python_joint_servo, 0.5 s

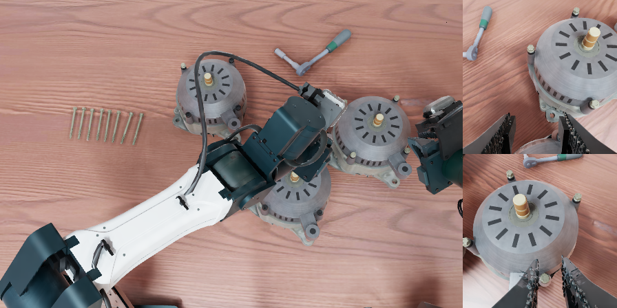R joints -14 65 44 -30 -34 -34, 305 -237 176, 65 40 -64, 53 -85 0, 18. L joints -50 90 65 -17 -5 -7, 311 -72 189, 57 -48 -67, -64 -77 1, 29. Camera -3 1 921, 35 8 -93, 5 -100 -7
right.servo_j([-0.248, 1.126, 0.759, -0.522, -0.594, -0.598])
right.gripper.move(0.018)
left.servo_j([-0.865, 1.576, 1.139, -0.294, -0.091, -0.119])
left.gripper.move(0.029)

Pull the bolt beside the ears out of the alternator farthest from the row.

right.servo_j([-0.246, 1.134, 0.716, -0.493, -0.595, -0.599])
left.servo_j([-0.959, 1.713, 1.264, -0.200, -0.143, -0.140])
left.gripper.move(0.030)
